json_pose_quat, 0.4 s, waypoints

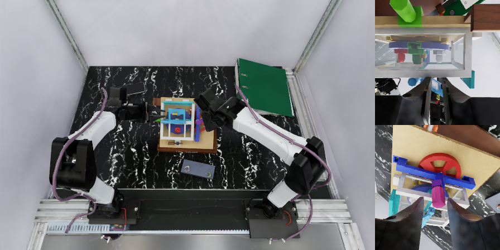R 306 -55 202, 57 -3 -82, -78 -33 -53, 34. L 345 125 181, 37 -73 -58, 82 -3 57, 16. Camera -178 10 968, 51 1 -86, 0 -100 -1
{"right": {"position": [0.306, -0.055, 0.202], "rotation": [0.162, -0.775, 0.557, -0.251], "gripper": 0.034}, "left": {"position": [0.345, 0.125, 0.181], "rotation": [0.455, 0.714, 0.527, -0.075], "gripper": 0.016}}

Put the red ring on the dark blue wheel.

{"right": {"position": [0.289, -0.054, 0.226], "rotation": [0.163, -0.774, 0.557, -0.253]}, "left": {"rotation": [0.455, 0.714, 0.527, -0.074]}}
